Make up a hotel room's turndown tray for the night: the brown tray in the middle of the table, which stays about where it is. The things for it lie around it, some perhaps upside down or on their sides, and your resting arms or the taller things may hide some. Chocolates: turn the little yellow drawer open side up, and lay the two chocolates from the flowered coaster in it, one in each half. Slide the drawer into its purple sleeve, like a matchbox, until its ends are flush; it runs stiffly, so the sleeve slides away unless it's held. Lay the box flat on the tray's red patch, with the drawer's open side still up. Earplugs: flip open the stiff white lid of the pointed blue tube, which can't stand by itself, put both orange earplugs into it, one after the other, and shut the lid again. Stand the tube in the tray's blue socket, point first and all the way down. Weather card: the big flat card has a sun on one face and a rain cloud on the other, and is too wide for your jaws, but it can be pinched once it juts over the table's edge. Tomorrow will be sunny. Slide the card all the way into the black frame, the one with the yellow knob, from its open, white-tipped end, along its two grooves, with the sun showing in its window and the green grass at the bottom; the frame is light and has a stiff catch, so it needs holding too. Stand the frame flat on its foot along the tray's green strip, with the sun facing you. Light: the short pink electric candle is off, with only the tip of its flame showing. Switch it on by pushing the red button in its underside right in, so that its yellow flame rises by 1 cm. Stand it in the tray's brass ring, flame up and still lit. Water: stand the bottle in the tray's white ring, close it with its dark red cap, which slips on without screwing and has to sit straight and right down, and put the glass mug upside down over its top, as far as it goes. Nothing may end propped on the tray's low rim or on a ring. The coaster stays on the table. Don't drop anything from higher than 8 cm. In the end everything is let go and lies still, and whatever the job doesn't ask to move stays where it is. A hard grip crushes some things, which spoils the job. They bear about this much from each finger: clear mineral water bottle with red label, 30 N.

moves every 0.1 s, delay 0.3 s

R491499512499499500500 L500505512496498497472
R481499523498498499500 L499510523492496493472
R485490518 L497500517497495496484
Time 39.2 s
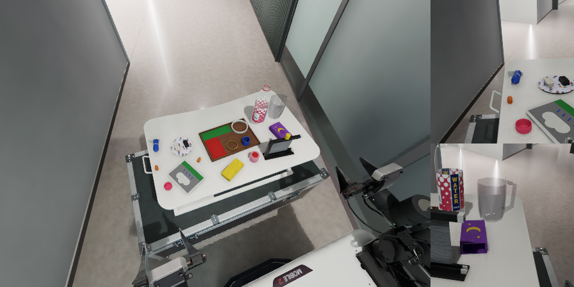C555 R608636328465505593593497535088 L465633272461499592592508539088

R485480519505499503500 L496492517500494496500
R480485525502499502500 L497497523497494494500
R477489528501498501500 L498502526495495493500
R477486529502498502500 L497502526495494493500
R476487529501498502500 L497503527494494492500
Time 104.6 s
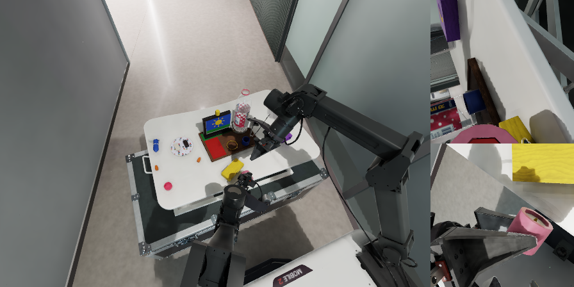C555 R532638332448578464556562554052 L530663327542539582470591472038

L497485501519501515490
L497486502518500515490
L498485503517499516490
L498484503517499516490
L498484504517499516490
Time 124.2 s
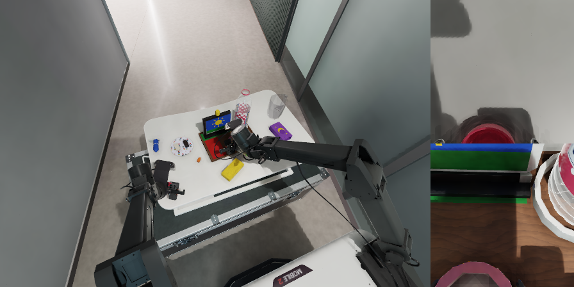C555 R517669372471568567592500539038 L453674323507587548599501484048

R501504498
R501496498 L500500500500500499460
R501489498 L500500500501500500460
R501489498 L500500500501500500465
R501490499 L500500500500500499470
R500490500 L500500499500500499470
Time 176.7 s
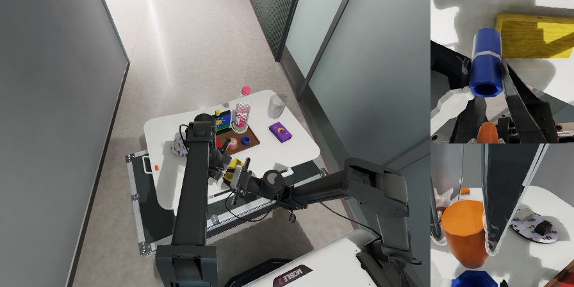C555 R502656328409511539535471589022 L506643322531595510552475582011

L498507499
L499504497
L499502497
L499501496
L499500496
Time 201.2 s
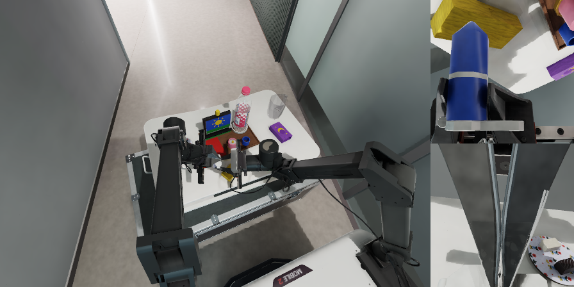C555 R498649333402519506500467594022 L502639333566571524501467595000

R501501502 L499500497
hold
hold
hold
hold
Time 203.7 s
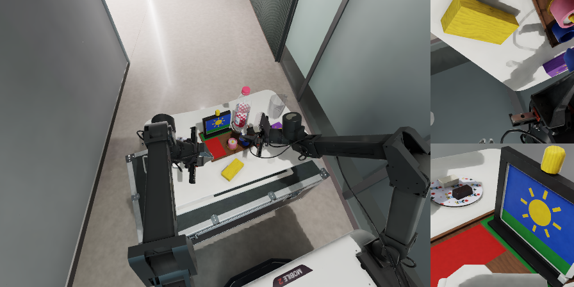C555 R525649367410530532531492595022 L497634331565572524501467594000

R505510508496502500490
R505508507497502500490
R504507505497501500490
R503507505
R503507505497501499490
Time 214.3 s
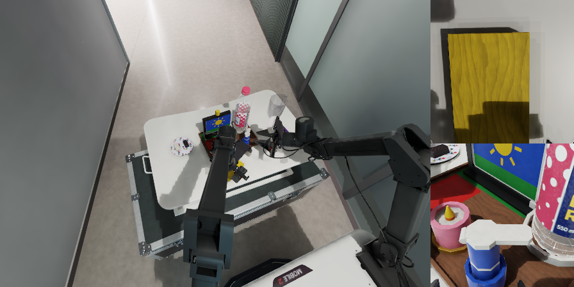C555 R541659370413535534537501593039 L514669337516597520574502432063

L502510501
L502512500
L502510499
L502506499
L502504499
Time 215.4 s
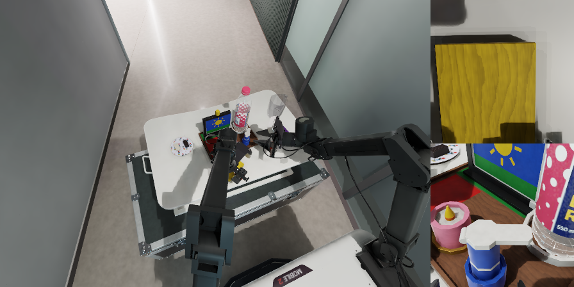C555 R541659370413535534537501593039 L514673338516597520574501432063

hold
R507496500494501500520 L500501500500500500460
R513493499488503500520 L500501500500500500460
R518489499483504501511 L500501500500500500460
R521489499480505501500 L500501500500500500460
R521489498479505502500 L500501500500500500460
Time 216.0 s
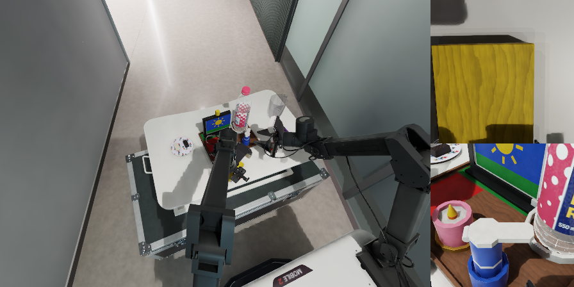C555 R542658369413536533537504593053 L515674338516597520574501433046

R520489497478505502500 L500501500500500500460
R517489496478505501500
R515488495478504501500
R514488494478505502500 L501486500502500499490
R513489492478505502500 L501472500503501499490
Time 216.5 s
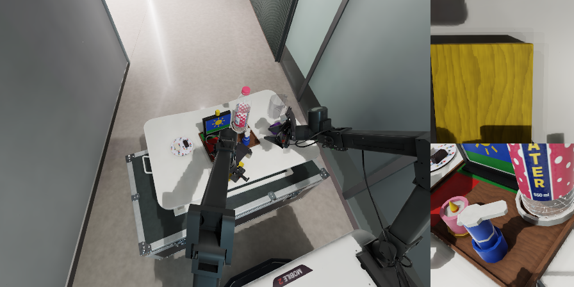C555 R552652369415544529545532584059 L515674338516597520574501433044

R510488491478505502500 L505467504510504498490
R507487491478504502500 L509469508517507496490
R506487491478505502500 L512477511521509495490
R506488490478505501500 L512480513522509495490
R505488490478505501500 L512478515523509495490
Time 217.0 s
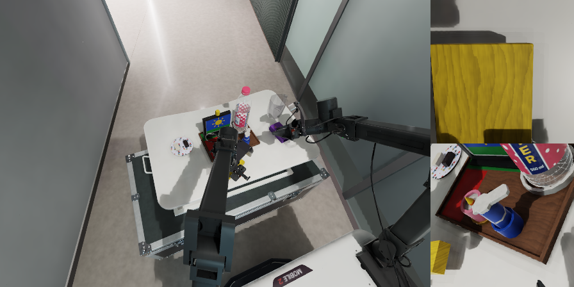C555 R558645367416550521550558565059 L515667338518595525573505431044

R504487489478505502500 L513476516524509495490
R502487488478505502500 L513476515524509495490
R501486488478505502500 L513476515524510495490
R498486487478505502500 L511475515524509496490
R496486485478505502500 L509474515525509496490
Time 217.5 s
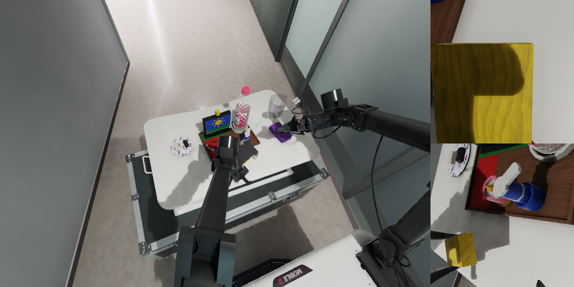C555 R560639363416553511553576538059 L519662341528582550565522427044

R493486484478504502500 L509473514525509496490
R491485484478504502500 L511473514525509495490
R490485484478505502500 L511472513524509495490
R489487484478505502500 L511472513524509496490
R489487485479505502500 L510474512525509496490
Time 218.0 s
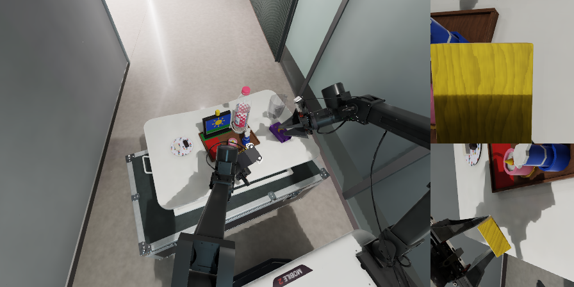C555 R558632357415553501553585508059 L524657345540561569557543430044

R490487486481504502500 L511477510524510496490
R495491491488503501500 L510478509524510496490
R498496496494501501500 L510475509524509496490
R500498499 L510476509524509496490
L510476508524509497490
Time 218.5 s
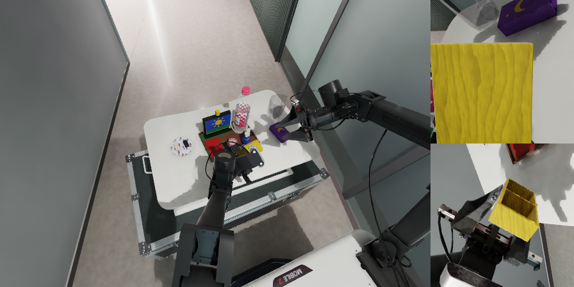C555 R553627351414550492550584479059 L529650349553532578551561440044

L510476508524509497490
L509474507524508496490
L505480504517505497490
L504482503515505498490
L504482504514505498490
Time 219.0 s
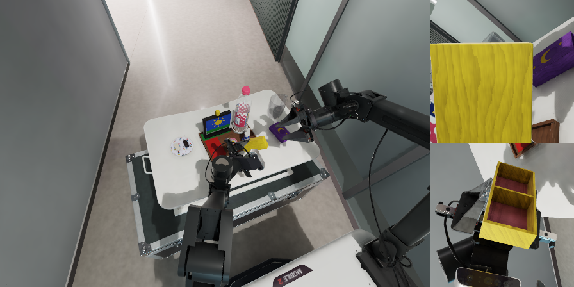C555 R553626350413549491550583476059 L534645353565503576549575456044

L504484503514505498490
L503486502511503498490
L503486502511503498490
L502486503511504498490
L503486503512504498490
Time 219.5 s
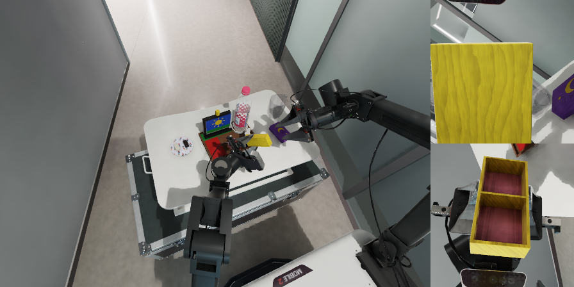C555 R553626350413549491549584476059 L536641355570486570548581467044

L502488502510503498490
L500490500506502499490
L499492500503501499490
L499493500
L498493500
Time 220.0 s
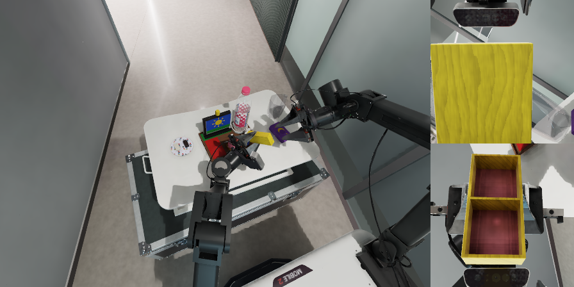C555 R553626350413549491549583476059 L538638356573476564549584476043

L498494501
L498495501
L499497500
hold
hold
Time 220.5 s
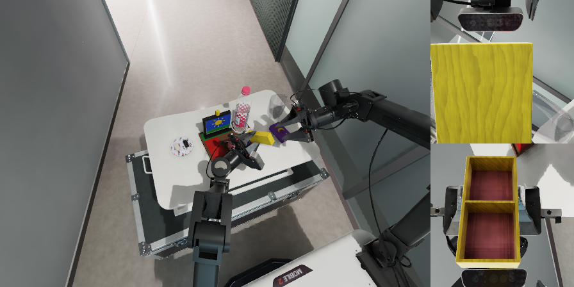C555 R553626350413549491549583476059 L538637356573474563549584477043

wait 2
R491505499
R485509498
R483511499500499501500
R487510501
R489509501
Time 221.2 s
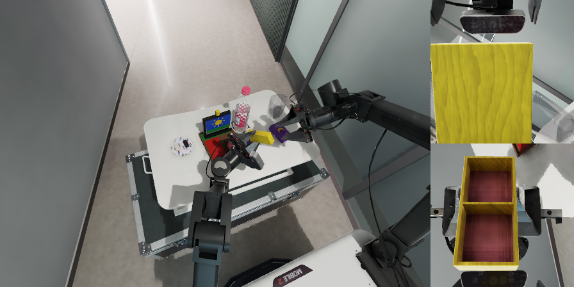C555 R551626350413548490549584476059 L538636356573474563549584477043

R490507500
R494506501
R495506502
R494506502
R493506501
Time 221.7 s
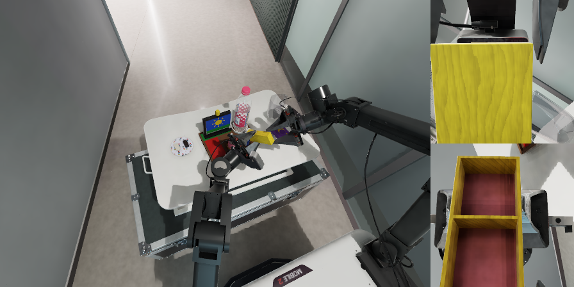C555 R545630349412547489548584476059 L538636356573474563549584477043

R493506500
R496505501
R498504502
R500503502
R500503502
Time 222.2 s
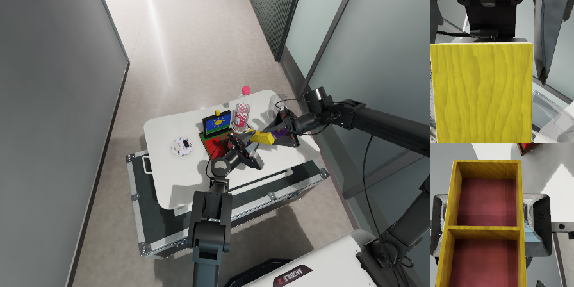C555 R543631348412547489548584476059 L538636356573474563549584477043

R500503502
R500503502
R500502501
hold
hold
hold
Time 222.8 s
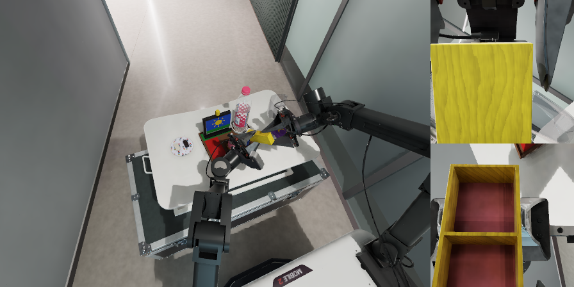C555 R542632349413548490549584476059 L538636356573474563549584477043

hold
R500500500500500500460
R500500500500500500460
R500500500500500500460
R500500500500500500460
R500500500500500500460
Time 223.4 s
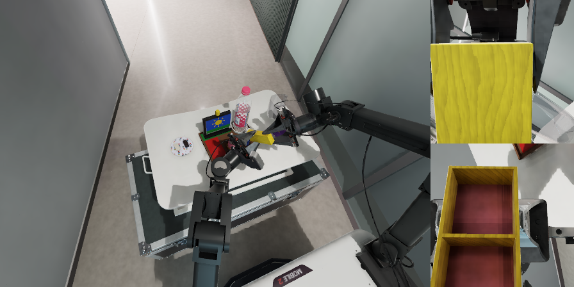C555 R542632349413548490549584476044 L538636356573474563549584477043

R500500500500500500460
L500500500500500500514
L500500500500500500513
L500500500500500500510
hold
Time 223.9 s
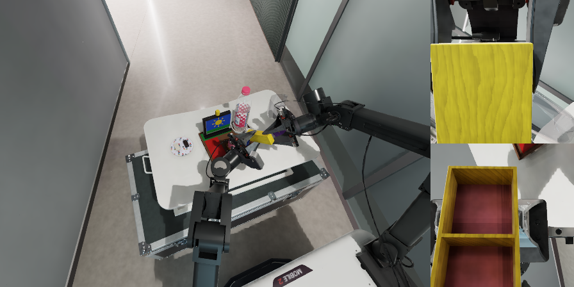C555 R542632349413548490549584476044 L538636356573474563549584477044

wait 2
L496502495
L491504491
L488504489
L487503489
R490505497506500497490 L483502484499499499474
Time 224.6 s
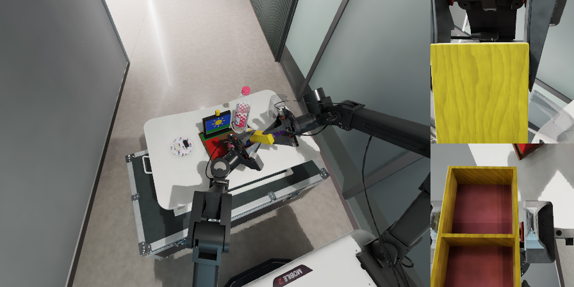C555 R542632349413548490549584476044 L537637355573474563549584477055

R480511493511499493490 L478502479498499498474
R474512491514499492490 L474495476495496495486
R476511494515499492490 L473490476492493493500
R481510498513500493490 L477488481492493492500
R481511498513500493490 L478489481491493491500
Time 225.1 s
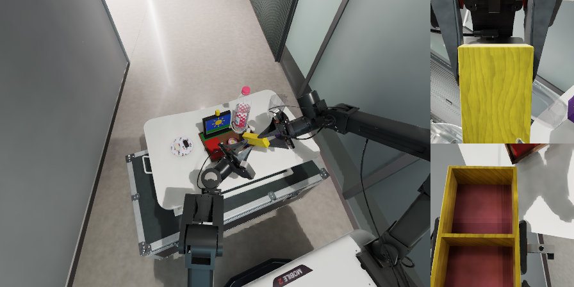C555 R537635347416554493554582483044 L528639347572475565551582476031

R478511497514501493490 L475492478489492491500
R480509497513500494490 L477491481491493492500
R480510497513500493490 L475494482491492492500
R478511498514500492490 L474497479489492491500
R480508498513500493490 L478497481490493492500
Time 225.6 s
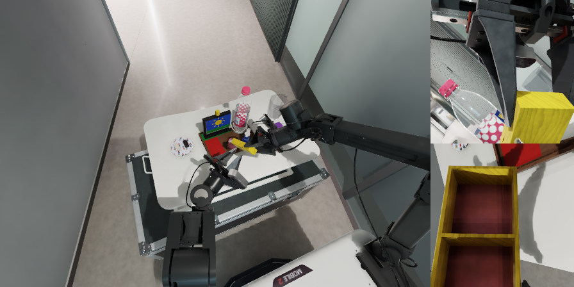C555 R527641343423564503564577500044 L517633336561476575563572471030

R479508497513500494490 L477497481489493491500
R478509498515500493490 L474500479488493491500
R480508498513500494490 L477500482490493492500
R480508498513500493490 L477502481489493492500
R478508499515501493490 L474503478487492491500
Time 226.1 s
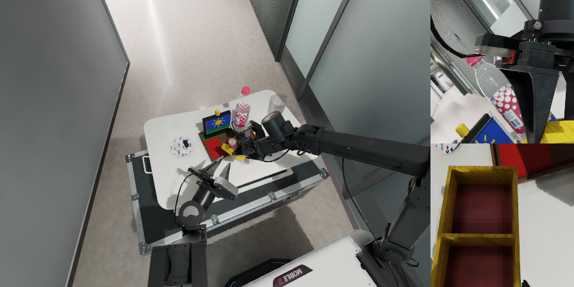C555 R517648340432572515573567515044 L506629325549481585575559470030

R480507498513500493490 L478503481489494492500
R479508496513500493490 L478505481489494491500
R479509498514500492490 L476505477487493490500
R482509498513500493490 L480504480489495492500
R482509496513500493490 L480508481488495492500
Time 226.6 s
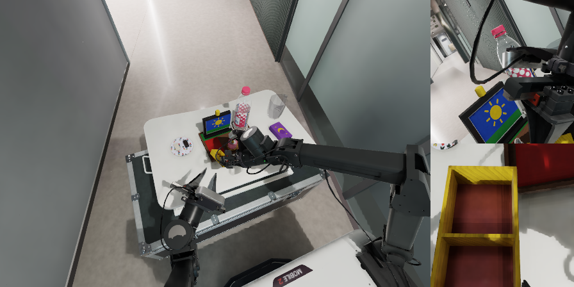C555 R507653337440575527579554528044 L495626315537489592585545471030

R479508498514501492490 L477510477486494490500
R482507498513501493490 L480508480488495491500
R483508496513500492490 L480511480488495491500
R481508498514501492490 L477513477487494490500
R483507498513501493490 L480511480488495491500
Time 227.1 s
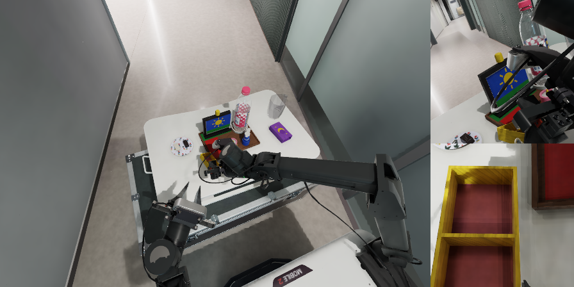C555 R496659333448575541584538539044 L483625304525499597592530476030

R483509496513500492490 L481512479488495491500
R481508498514501491490 L479512477487495490500
R484507498513501492490 L481510480489495491500
R487508496512501492490 L485510483490496492500
R488506499511501494490 L487508485492497494500
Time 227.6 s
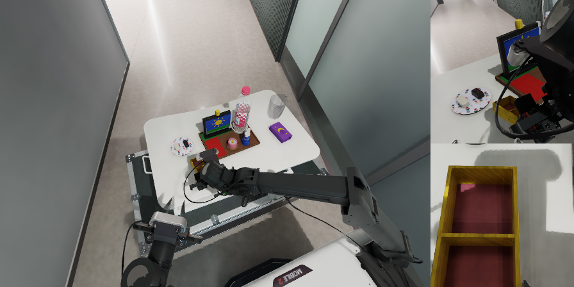C555 R486664331455571554587520546044 L472628293515511598598514483030

R490505500510501494490 L489506487493498495500
R493503500508501495490 L492505490495499496500
R498503502505502497490 L497504495497501497500
R501504503503502498490 L501502499
R502505504502502499490 L502501501
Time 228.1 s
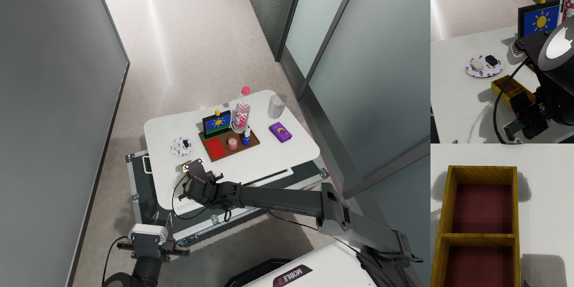C555 R478669328461566564587504549044 L464630285508522597600503491030

R502504504
R502501504
R502502504
R502503504
R501503504
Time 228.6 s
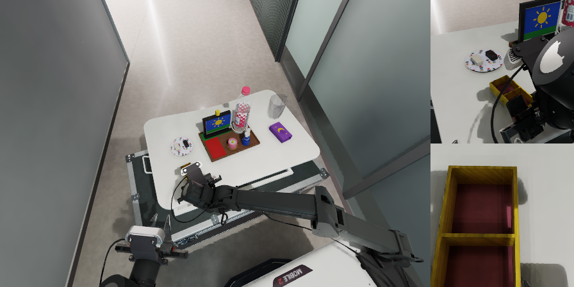C555 R478673328462566565587501549044 L463631284509524597600501491030

R501501504
R502500503
R502501503
R502501503
R502500503
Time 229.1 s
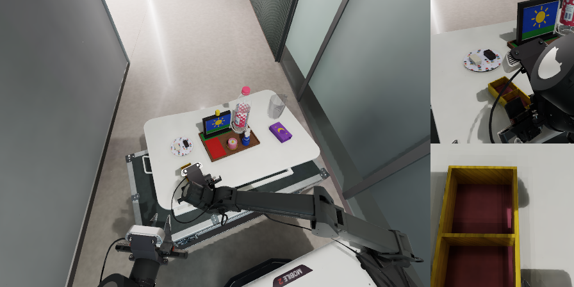C555 R477674328462565566587502549044 L464631284510524597599500490030

R502500503
R502500502
R502500502
R502501502
hold
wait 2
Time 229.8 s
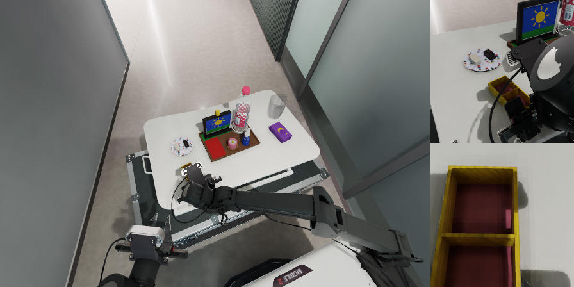C555 R478674328463565566588501548044 L464631284510524597599500490030

hold
R500500499500500500515 L495493512497498498500
R500500499500500500515 L490485524494495496500
R500500499500500500512 L489488520494494496500
R499498500 L487491519493494495500
R498498500 L486490524492494493500
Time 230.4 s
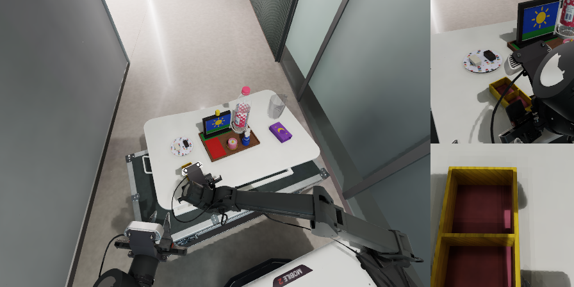C555 R478674329463565567588500548050 L463628287510526596600499490030

R499498499 L485485529492493494500
R499498499 L490491518494494495500
R499498499 L491495519493493495500
L490496528491493495500
L488494534491492495500
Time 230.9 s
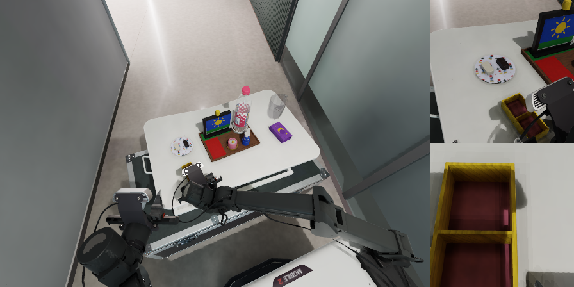C555 R478675329464565567588500548057 L457621299505535594600492498030

L491497520493493496500
R499491499 L494503521493493497500
R500483499 L495506529492493497500
R500476499 L495508535491492497500
R500481500 L495505521494493498500
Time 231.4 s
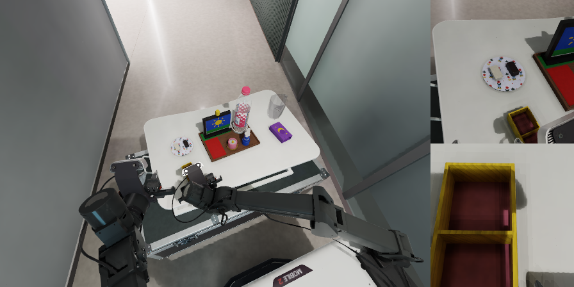C555 R478675329464565567588500548057 L454618312500545589599485507030

R511487494501500501531 L497508520494493498500
R523493487501500500531 L499511527493493498500
R525488485502500502518 L499515533492491499500
R513487492502501504500 L499510520494494499500
R517490495502501504500 L499510519495493500500
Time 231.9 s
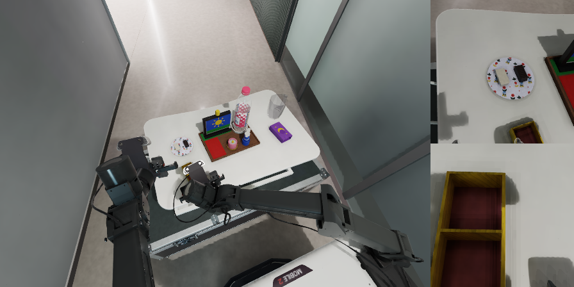C555 R482670327465566566588498548077 L453622326495555583597483517030

R529496494502502503500 L500513524494493500500
R534495491503502503500 L502519529493492500500
R520492494503501504500 L502514518494494499500
R520492504504501504500 L502514516495494501500
R528494513505502504500 L505517520495493501500
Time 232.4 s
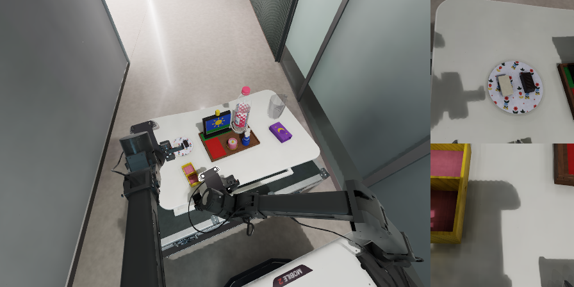C555 R495668321464564568587498549087 L454628339489564576595484526030

R534493518506503503500 L506524523494492502500
R522492515504502503500 L505518515496495501500
R520492517505501503500 L504517513497495502500
R523493520505501503500 L507519516497494503500
R527493524506501504500 L507526517496493503500
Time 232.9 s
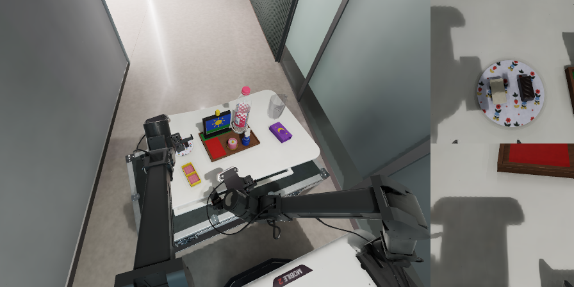C555 R509666323463559571588499547087 L459638350485571569593487534030

R519493519504501504500 L508519512497495502500
R517493518504500503500 L506517512498495503500
R521494520505499503500 L507519514497494504500
R527494525506500503500 L508526516496493504500
R518494519504500503500 L508519510497495503500
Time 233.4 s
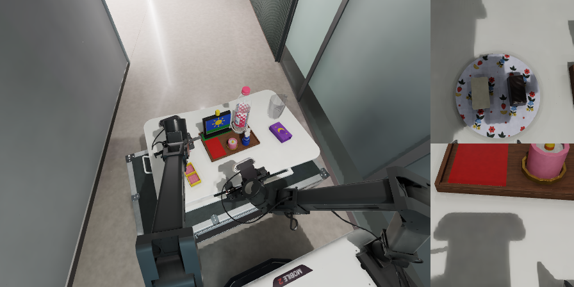C555 R520664332463553576589499545087 L464648357480574564592492539030

R515493518504500504500 L505515508498495503500
R519494522505499504500 L504513510498495503500
R524494528506500503500 L504519511497495503500
R515493520504500503500 L503515505497496502500
R513493519504499503500 L501505501499497502500
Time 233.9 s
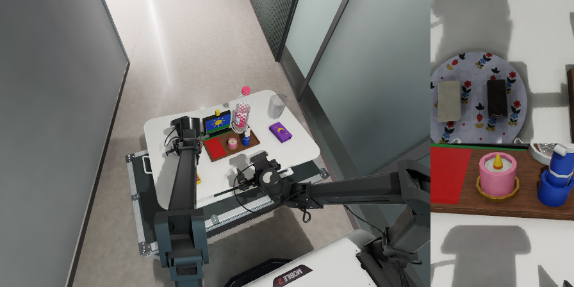C555 R531662341461547580590499544087 L469658364473576560590497544030

R517494524505499503500 L496497499501497502500
R523493531506500503500 L494496499501497502500
R514493522505500503500 L495496499
R512493520505499503500 L495496499
R515494525505499503500 L497497499
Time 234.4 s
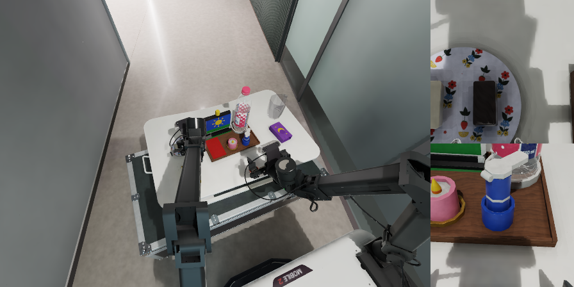C555 R542660353462540583591499542087 L471664366471577557589500546030

R521495532506500502500 L498497500
R514498522504499502500 L499497500
R512498520504499502500 L500498500
R515497525505499502500 L500498500
R521495531506500502500
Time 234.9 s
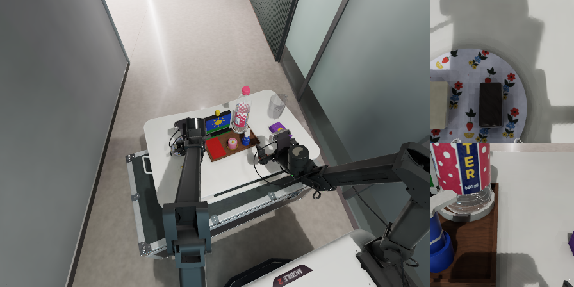C555 R552657365462532587592500540087 L470663366469577556588501548030

R514495523505499502500
R512495522505498503500
R514495525505498503500
R521494531506500503500
R514495522505500502500
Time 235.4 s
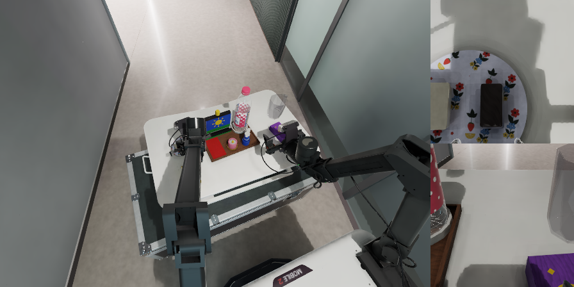C555 R560656377462525589592499539087 L470663366469577556588501548030

R512495521505499502500
R513495525505498502500
R518495527505500502500
R515496522505500502500
R510496517504499502500
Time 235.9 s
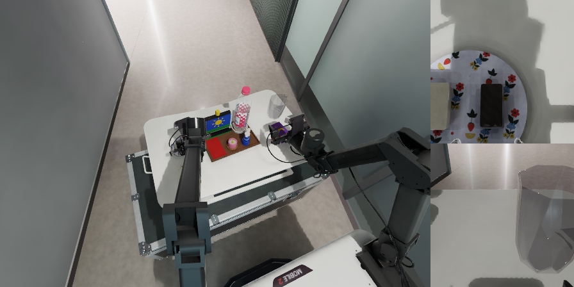C555 R568654388462518591592500539087 L470663366469577556588501548030

R508497514503498501500
R507497512503499501500
R504499509
R503499507
R503498507502499501500
